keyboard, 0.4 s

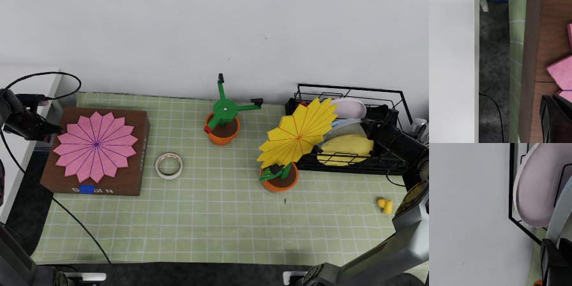R 504 658 443, -19 50 84, -2 86 -52, 5. L -441 754 400, 0 99 14, 100 0 1, 0. Camera 893, 7 88 47, 100 -8 0

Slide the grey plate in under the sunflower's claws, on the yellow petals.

R> d1 r61 w4 i3 e1 x4
